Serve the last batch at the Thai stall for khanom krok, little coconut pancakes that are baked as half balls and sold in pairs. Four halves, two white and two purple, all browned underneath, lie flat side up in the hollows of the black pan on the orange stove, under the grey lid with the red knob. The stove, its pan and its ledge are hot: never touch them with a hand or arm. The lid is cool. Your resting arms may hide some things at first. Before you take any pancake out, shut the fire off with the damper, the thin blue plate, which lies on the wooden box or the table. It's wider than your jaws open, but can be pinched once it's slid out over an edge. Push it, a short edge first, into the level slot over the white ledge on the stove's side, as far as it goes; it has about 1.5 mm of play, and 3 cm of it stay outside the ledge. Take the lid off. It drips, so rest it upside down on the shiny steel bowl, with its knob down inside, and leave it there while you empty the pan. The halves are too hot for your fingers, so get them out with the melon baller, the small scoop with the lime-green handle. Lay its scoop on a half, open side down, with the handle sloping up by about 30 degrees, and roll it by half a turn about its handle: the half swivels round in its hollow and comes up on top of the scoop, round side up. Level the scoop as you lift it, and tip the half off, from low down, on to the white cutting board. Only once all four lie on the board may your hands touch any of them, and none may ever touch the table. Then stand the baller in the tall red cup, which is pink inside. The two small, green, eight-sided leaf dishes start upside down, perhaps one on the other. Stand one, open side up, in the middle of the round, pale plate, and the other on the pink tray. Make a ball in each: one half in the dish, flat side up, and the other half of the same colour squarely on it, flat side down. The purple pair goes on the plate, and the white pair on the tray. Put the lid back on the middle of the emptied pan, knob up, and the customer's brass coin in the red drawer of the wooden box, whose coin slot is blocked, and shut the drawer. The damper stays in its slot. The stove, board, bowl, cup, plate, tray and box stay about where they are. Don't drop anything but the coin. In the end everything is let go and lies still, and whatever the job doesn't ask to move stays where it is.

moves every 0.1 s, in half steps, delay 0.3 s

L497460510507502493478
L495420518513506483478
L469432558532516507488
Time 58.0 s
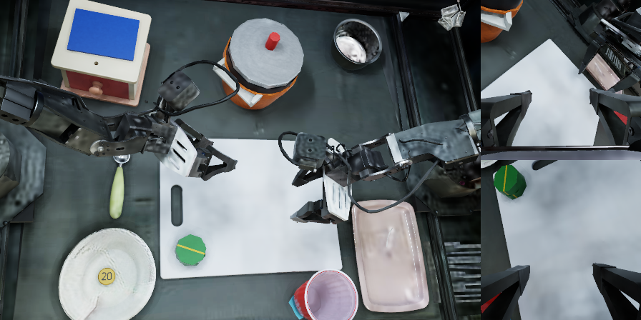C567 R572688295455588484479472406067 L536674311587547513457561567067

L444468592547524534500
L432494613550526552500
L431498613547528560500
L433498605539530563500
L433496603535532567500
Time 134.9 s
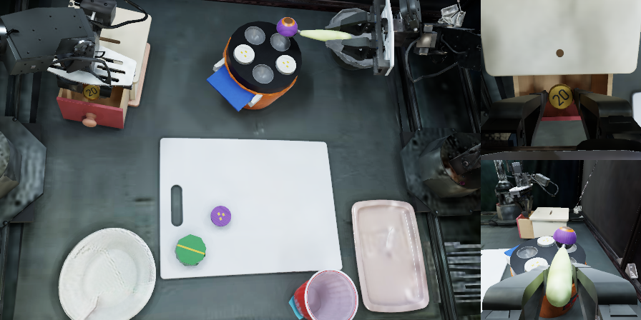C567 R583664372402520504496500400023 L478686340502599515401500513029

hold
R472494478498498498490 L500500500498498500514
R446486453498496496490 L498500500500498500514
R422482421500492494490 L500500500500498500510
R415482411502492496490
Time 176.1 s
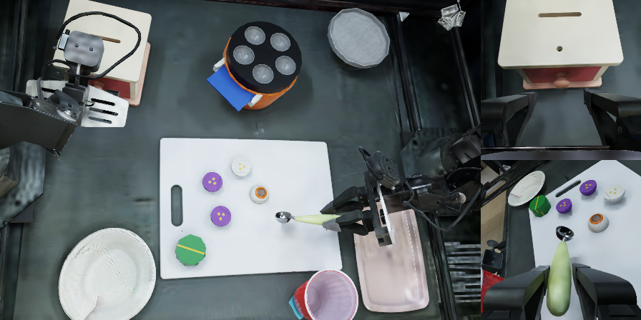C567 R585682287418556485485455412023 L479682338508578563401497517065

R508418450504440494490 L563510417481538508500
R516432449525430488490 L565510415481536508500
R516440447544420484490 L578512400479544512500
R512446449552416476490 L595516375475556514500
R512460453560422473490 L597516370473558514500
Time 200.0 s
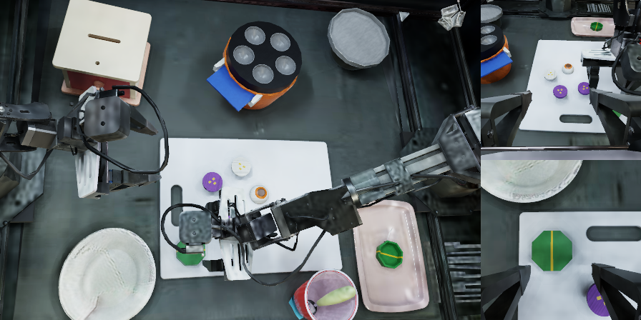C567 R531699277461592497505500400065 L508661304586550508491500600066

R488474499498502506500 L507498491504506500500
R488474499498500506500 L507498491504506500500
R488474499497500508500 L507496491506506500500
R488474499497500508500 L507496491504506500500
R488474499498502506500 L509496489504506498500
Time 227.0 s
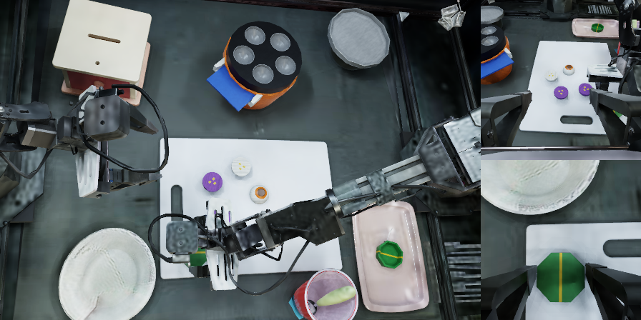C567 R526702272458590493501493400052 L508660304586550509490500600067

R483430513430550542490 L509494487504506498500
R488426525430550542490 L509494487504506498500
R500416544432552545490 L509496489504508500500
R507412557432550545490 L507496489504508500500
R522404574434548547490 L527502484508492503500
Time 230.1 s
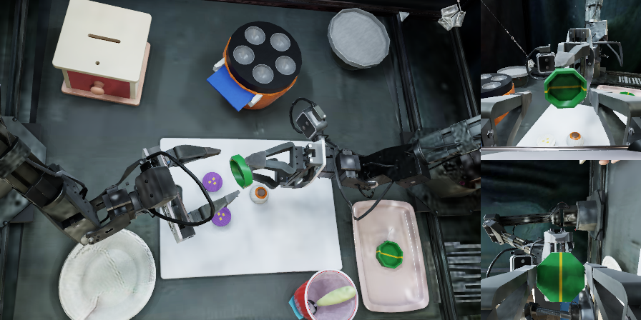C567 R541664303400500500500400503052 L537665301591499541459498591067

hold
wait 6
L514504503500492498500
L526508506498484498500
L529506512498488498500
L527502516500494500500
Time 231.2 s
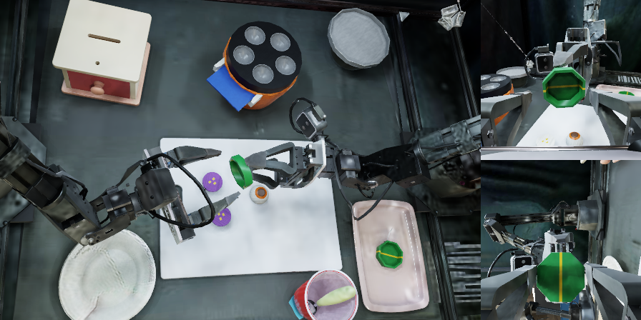C567 R541664303400500500500400503052 L538665300591499541459498591067

L517502515
L509502511
L503502506500498500473
L501502506500498500473
L500500506500498500485
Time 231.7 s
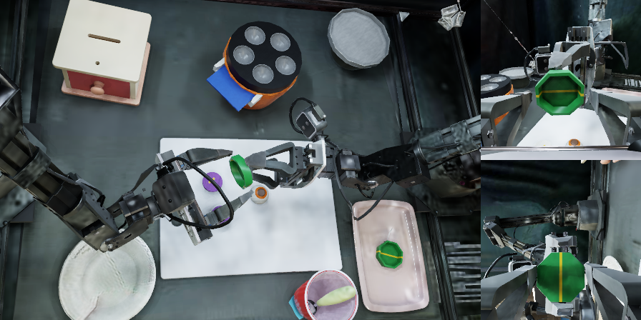C567 R541664303400500500500400503052 L543665301589499545455498589067

L500500504500498500489
L500500504500498500489
L501500508500498500489
L501500506
L501500506
L500500504
L500500504
L501500506
L501500506
L501500506
L500500504
L500500504
L502500504
L502500504
L500500504
L500500504
L502500504
L502500504
L500500504
R502502500500498500517 L500500504
R500500502500500500517 L502500504
R500500502500500500512 L501500506
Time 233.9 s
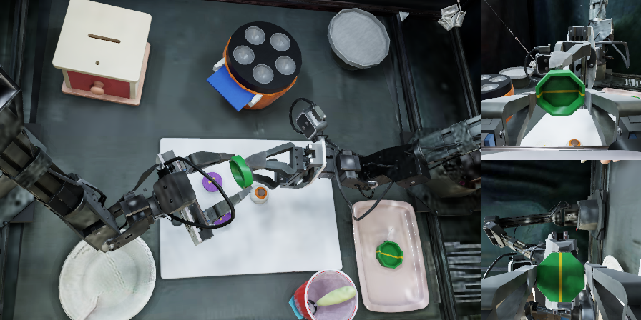C567 R541664303400500500500400503052 L543666301589499545455498589052

L500502504
L500502504
L500502504
L500500504
R540502503 L500500504
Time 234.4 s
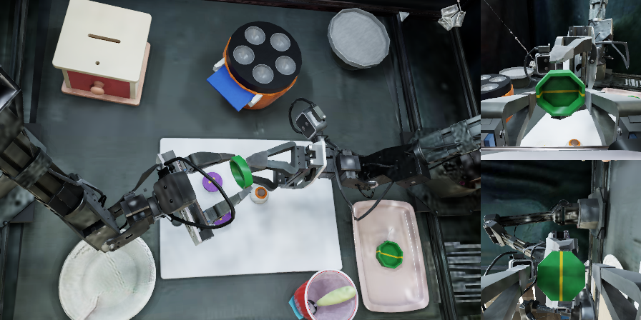C567 R541664303400499499501400502066 L543666301589499545455498589052

R580500503 L500500504
R566516505492498477496 L485510491507516515490
R532534507484494455500 L470520479515532531490
R509558517480494428500 L449528464526550546490
R500568530479496412500 L436536455534562553490
R496568530482498404500 L428540448540568553490
R498564528486500401500 L424546448544570552490
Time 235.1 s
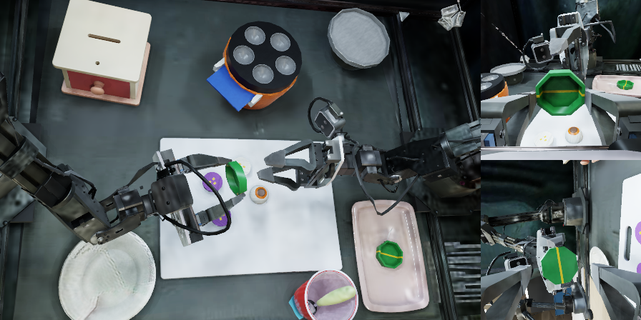C567 R550669304403522496477403510064 L539669297595511530472484595052

R500560526492502399500 L422548447548572546490
R500562528498504398500 L424550450551572542490
R502560528506506400500 L426548452553572538490
R502556526510508402500 L428546454555572537490
R502544520511508421500 L431546458555572535490
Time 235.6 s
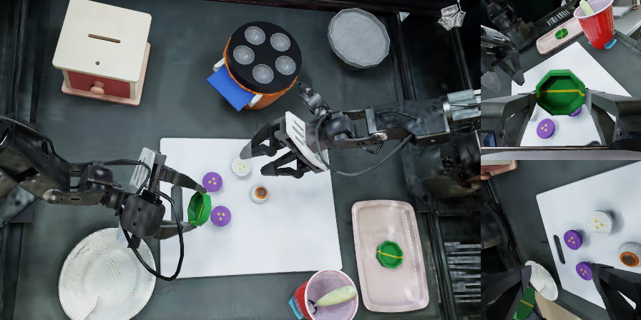C567 R549683311443582492418446520063 L524677285589544488535452580052

R501536516509508439500 L437538459554574533490
R499534510507506462500 L443532459552574530490
R500538506504504480500 L445530461550574530490
R500524502501502492500 L447530462550576530490
R500510500 L447532462550576532490
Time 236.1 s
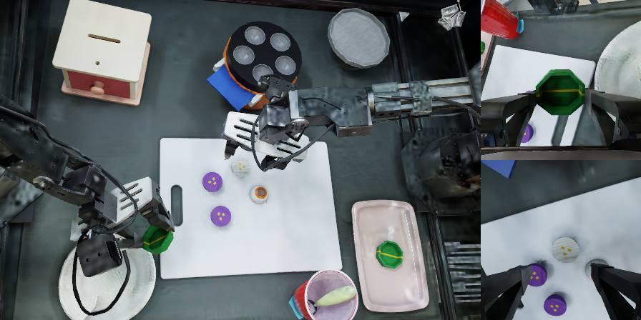C567 R549693315495600499403495522063 L509687275559574470580444519052

L449530464550576532490
L449528466550576532490
L452526468548574532490
L454524470548572530490
L466534477538556525490
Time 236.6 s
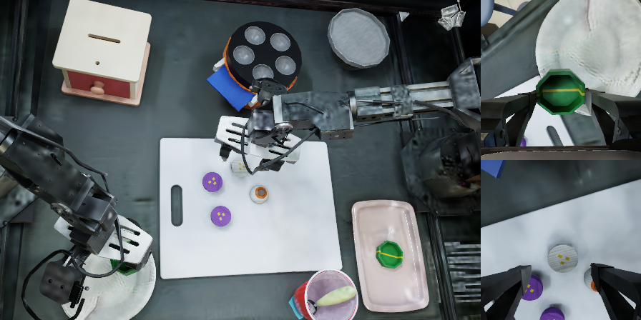C567 R549696315498600500403498522063 L498693267522595478581470449052

L473544484527542518490
L485546491515520511490
L492544495506508504490
L496528496
L494516500
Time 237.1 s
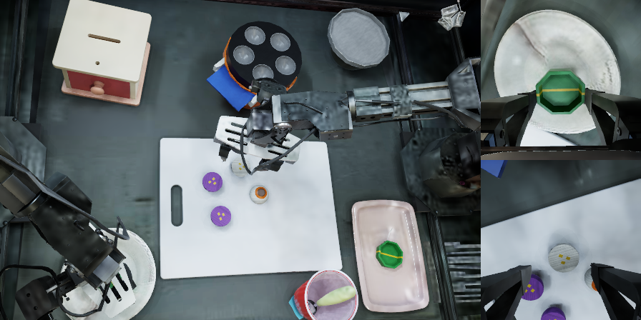C567 R549696315499600500403499523063 L491701263501600500555499417052

L490508503
L490506503
L490506503
L490506503
L490506503
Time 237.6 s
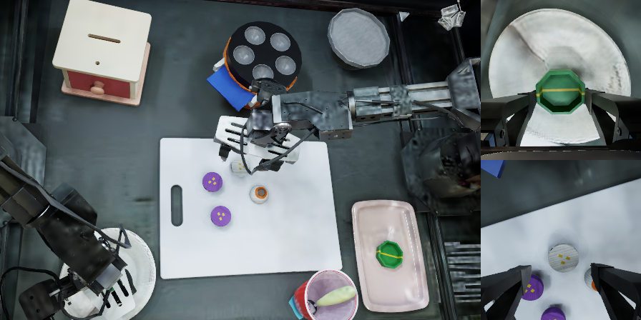C567 R549696315499600500403499523063 L492704262502600499554498416052

L490506503
L490506503
L492504501
L496502500
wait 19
R498520500 L504504502
R498540496 L506512504
R500544498 L506520504
R504540496 L504524504
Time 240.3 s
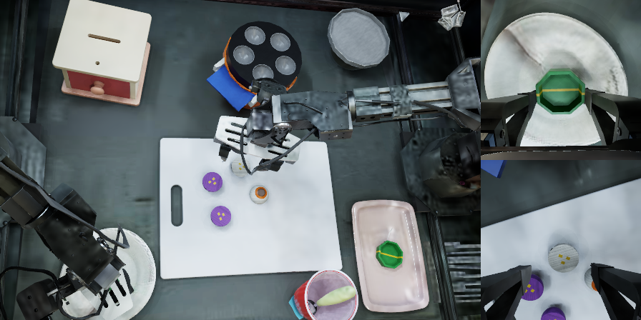C567 R549697315499600500403499523063 L491704262501600500554499416052

R504526496 L504518504
R506514497 L504508504
R508506497 L504508504500498500515
R506504497 L504508504500498500515
R506504497 L504504504502498500510
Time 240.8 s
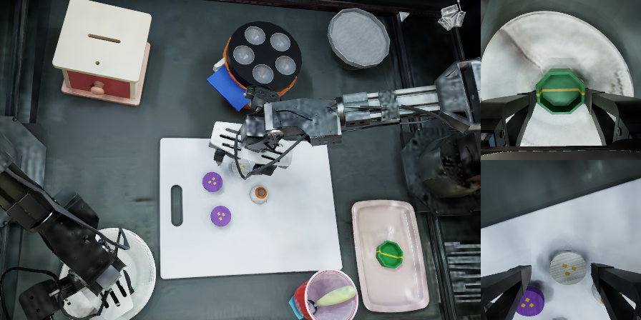C567 R548703315498600500403498523063 L491707262501600500554499416053

R506504497 L501502506
R506504497 L501502506
R506504497 L501502506
R506504497 L502502504
R504502498 L501476506
L500452504
L504454500
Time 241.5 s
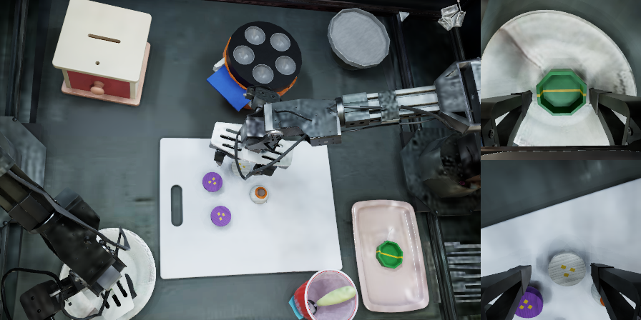C567 R549704315498600500403499523063 L491708262501600499554499416066

L508470497
L508486497
L510488495
L508490495
L508490495
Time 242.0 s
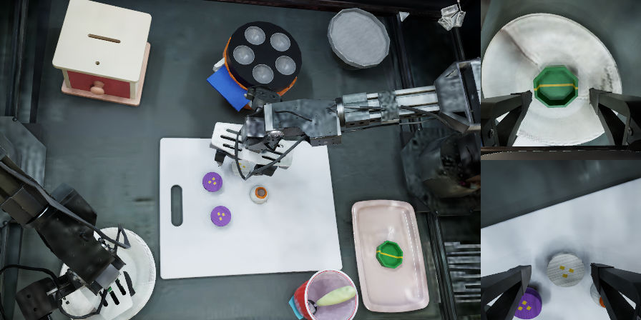C567 R549704315498600500403499523063 L490703263499600502554502416066

L508490495
L508490495
L508490495
L508490497
L506494499
L504496500
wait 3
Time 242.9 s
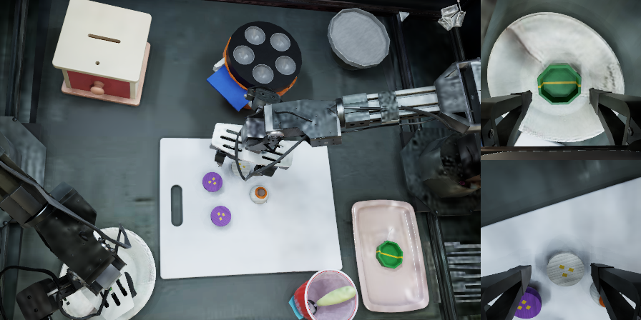C567 R549704315499600500403499523063 L491702263500600500555500416066

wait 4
R500500500500500500466 L517468509500494500500
R500500500500500500466 L535436519500486500500
R500500500500500500479 L581442543498466500500
R500500500500500500491 L615466562500452500500
R500500500500500500491 L634484575500444502500
R500500500500500500491 L636490575500442502500
L619494564500450502500
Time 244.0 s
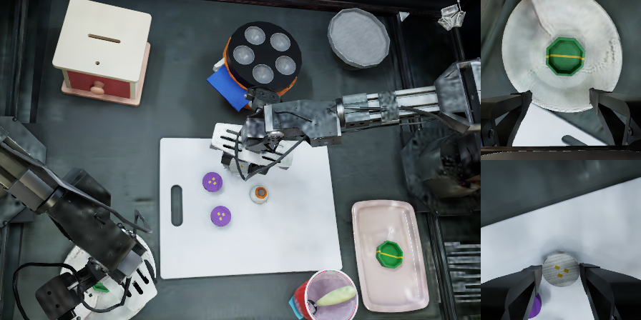C567 R549704315499600500403499523039 L504692269502600500568499427066

L602496551500458502500
R512460495500496500490 L564512527500476502500
R525420490500492500490 L533530513500488500500
R565404465500480502490 L512526501
R601414444500470502490 L504514498
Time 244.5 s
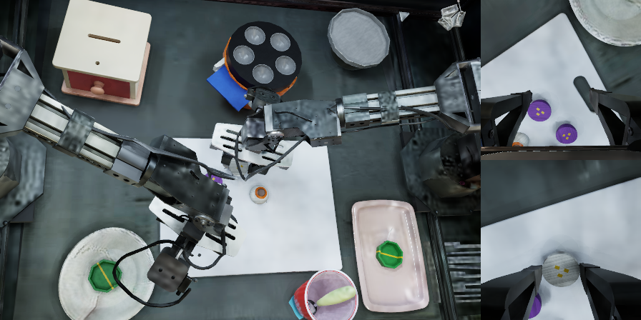C567 R550703315500600500403500523039 L529691283501600500590499456066

R626434428500462502490 L498508498
R634450427500460502490 L498506498
R636464429500460502490 L498506498
R638474429500460502490 L498506498
R640490429500458502490 L498506498
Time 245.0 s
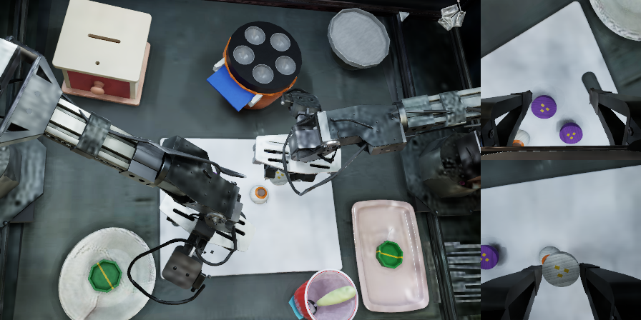C567 R572687303500600500400500502039 L530693283501600500591499458066

R640500429500458500490 L498506498
R640514431500458500490 L498506498
R640522431500460500490 L498506498
R634534433500462500490 L498504498
R630542434500462500490
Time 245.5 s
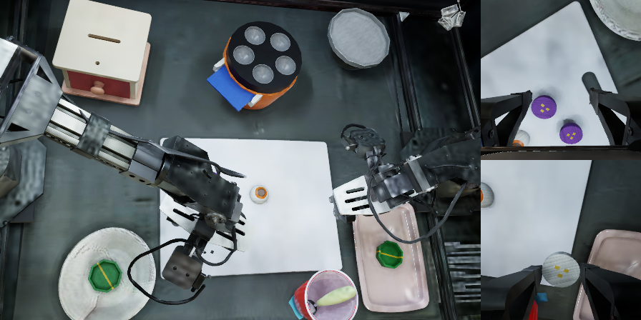C567 R603684287499600499404499471039 L530694283501600500591499458066

R598552454502472498490
R567558469502480498490
R531554489502492498490
R514550497
R504534500
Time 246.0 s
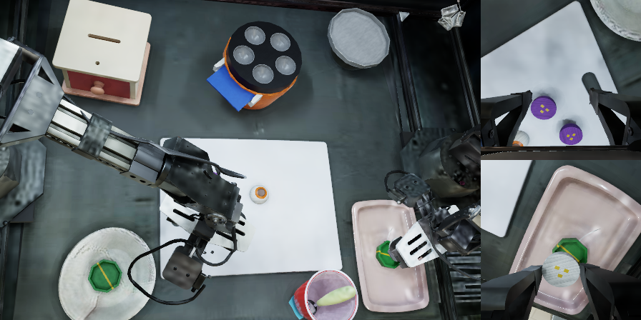C567 R628693274498600497414497448039 L530694283501600500591499458066

R504520502
R504512502
R504510502
R504510502
R504510502
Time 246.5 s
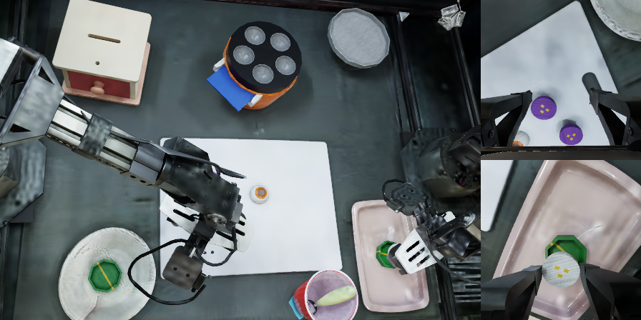C567 R629698273498600497415497448039 L530694283501600500591499458066

R504510502
R504510502
R504510502
R502508502
R502504502
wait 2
R500510500 L521508516
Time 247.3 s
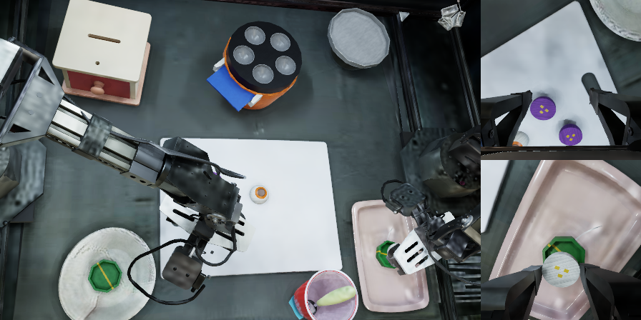C567 R630699273499600498415498447039 L530694283501600500591499458066

R500520500 L542514528
R500522500 L551514534
R500520500 L553508536
R500512500 L542504530
R500506500 L536500521
R500502502500500500515 L523514512
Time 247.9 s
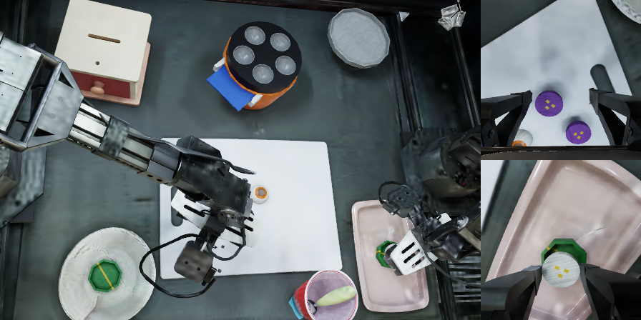C567 R630702273499600498415498447039 L536698287500600500591500458066

R500500502500500500515 L515530509
R500500500500500500511 L509530507
L505526506
L503514506
L501504506
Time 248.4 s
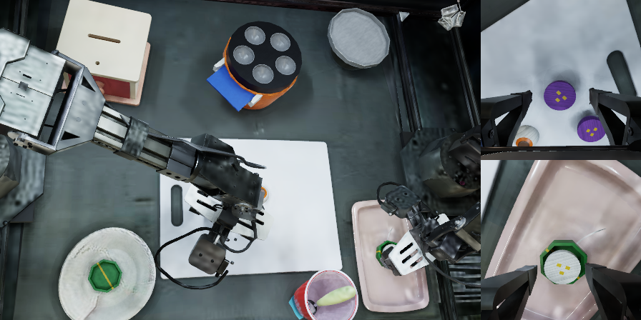C567 R630703273499600499415499447052 L540703289500600500591500458066

L501500508
L501498508
R500476502 L501498508
R500450502 L503496508
R498454498 L503496508
R495472494 L503496508
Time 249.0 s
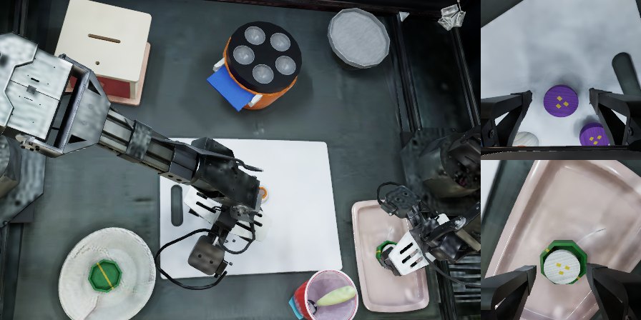C567 R630702274500600499415499447052 L540705289500600500591500458066

R495486492 L501496506
R493490491 L501496506
R493490491 L502496504
R493490491 L502496504
R493490491 L502496504
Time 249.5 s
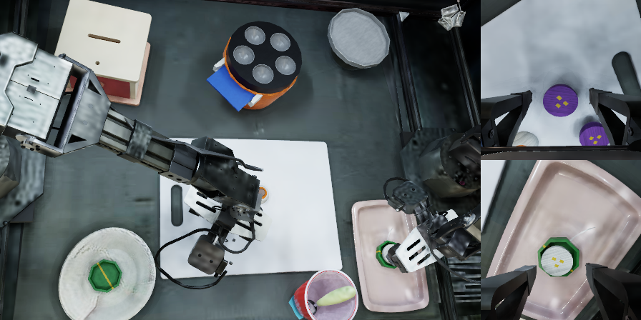C567 R631698275500600500415500447052 L540705289500600500591500458066

R493490491 L502498504
R493490491 L502498504
R493490491
R495492494
R496496496
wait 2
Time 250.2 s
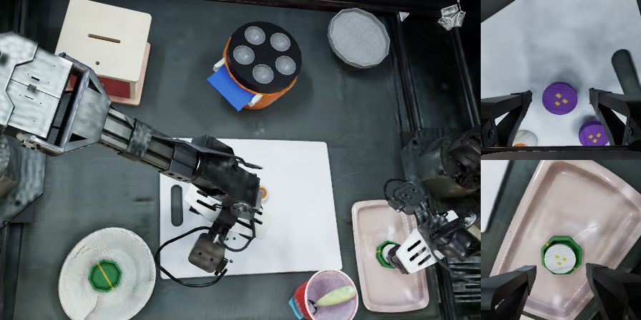C567 R630697274499600499415499448052 L540705290500600500591500458066

hold
L500498500500500500463
L500498500500500500463
L502498500500500500477
L502498500500500500493
L502498500500500500493
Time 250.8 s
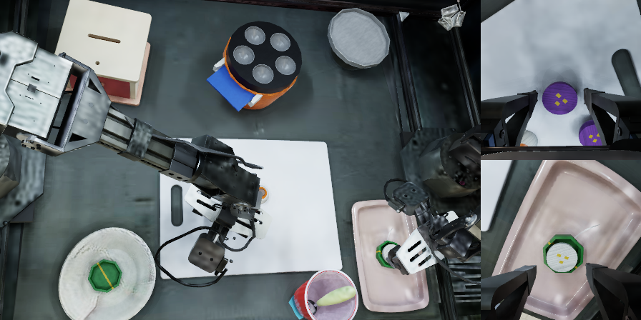C567 R630697274499600499415499448052 L540705290500600500591500458037

L502498498500500500493
L495458494500502498490
L483416489500504498490
R487472507502504500510 L445398465500518496490
R473442514502508500510 L411404440498530496490
R427454532500520500505 L378432424500538498504
R388480547500530500500 L364456419500540500500
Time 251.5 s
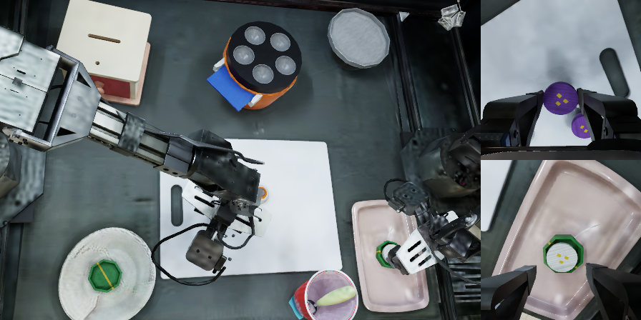C567 R629695273499600499415499448056 L536695289500600501590500456037

R367502555500538500500 L360486420500540502490
R365508555500538500500 L360506424500540502490
R367510555500536500500 L366532425500540500504
R367510555500536500500 L371550429500538500500
R365510555500536500500 L408562448500526502490
